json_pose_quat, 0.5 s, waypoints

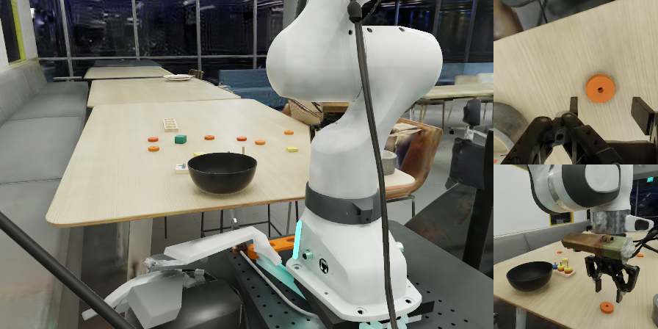R 352 -188 49, 0 0 -100, 32 95 0, 57. Camera -524 331 359, 91 -29 -31, -30 -95 0
{"arm": {"position": [0.352, -0.188, 0.049], "rotation": [0.001, -0.161, -0.987, 0.000], "gripper": 0.057}}

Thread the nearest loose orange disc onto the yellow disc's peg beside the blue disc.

{"arm": {"position": [0.349, -0.186, 0.011], "rotation": [0.000, -0.161, -0.987, 0.000]}}
